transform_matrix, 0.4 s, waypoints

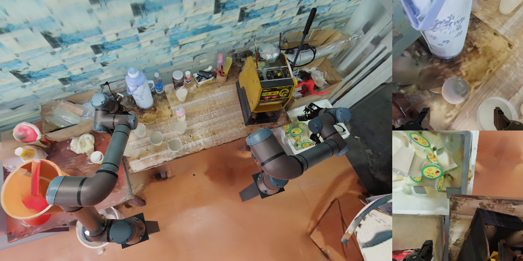R 298 -767 226, 46 2 -89, -4 100 0, 88. L 672 295 204, 16 -19 -97, -74 -68 1, 88. Camera -83 74 1511, 36 -12 -93, -32 -95 0
right matrix: -0.885 -0.042 0.464 0.298 -0.035 0.999 0.023 -0.767 -0.465 0.004 -0.885 0.226; gripper: 0.088
left matrix: 0.658 -0.735 0.164 0.672 -0.709 -0.678 -0.194 0.295 0.254 0.011 -0.967 0.204; gripper: 0.088

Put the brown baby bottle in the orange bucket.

left matrix: 0.669 -0.717 0.195 0.711 -0.690 -0.697 -0.198 0.276 0.278 -0.002 -0.960 0.094
